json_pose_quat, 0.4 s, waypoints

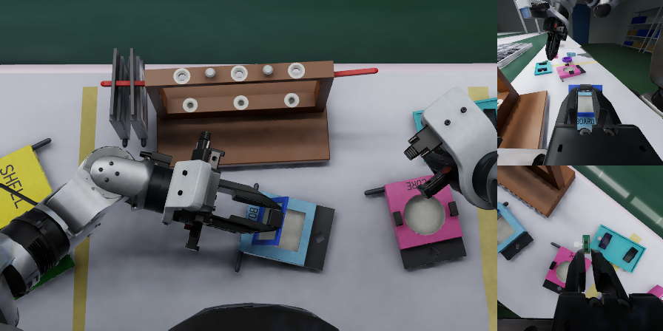R 272 -190 64, 40 30 -87, 61 -79 1, 9. L 205 -10 68, -22 -96 -17, -98 22 1, 18. Camera 87 5 847, 22 1 -98, 0 -100 -1
{"right": {"position": [0.272, -0.190, 0.064], "rotation": [0.080, -0.913, -0.315, -0.245], "gripper": 0.009}, "left": {"position": [0.205, -0.010, 0.068], "rotation": [0.507, 0.480, -0.594, 0.400], "gripper": 0.018}}

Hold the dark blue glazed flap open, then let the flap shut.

{"right": {"position": [0.216, -0.080, 0.052], "rotation": [0.136, -0.835, -0.487, -0.218], "gripper": 0.004}, "left": {"gripper": 0.014}}
